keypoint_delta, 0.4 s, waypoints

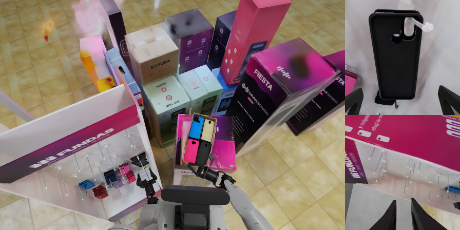R 91 1069 288, -91 -9 41, 2 96 26, 17. L -199 1418 334, -35 5 94, 90 -26 35, 88. Camera 1348, 0 87 49, 100 0 0

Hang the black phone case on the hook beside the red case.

R500501500499494498499503500 L507500486506498501497503500
